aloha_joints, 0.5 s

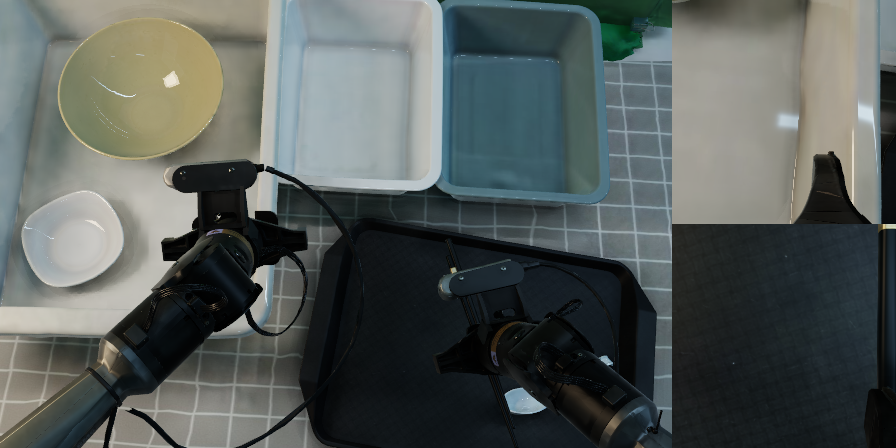R joints 40 82 -52 -9 46 25, 249 -116 106, 29 10 -95, 35 -94 0, 10. L joints -37 81 -68 29 59 -59, 330 162 206, 57 4 -82, 14 -99 5, 33. Camera 14 36 1015, 37 3 -93, 8 -100 0
[-0.641, 1.412, -1.196, 0.509, 1.031, -1.031, 0.33, 0.690, 1.435, -0.908, -0.160, 0.805, 0.438, 0.10]

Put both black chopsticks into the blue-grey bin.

[-0.641, 1.412, -1.196, 0.509, 1.031, -1.031, 0.34, 0.694, 1.418, -0.925, -0.153, 0.819, 0.422, 0.00]
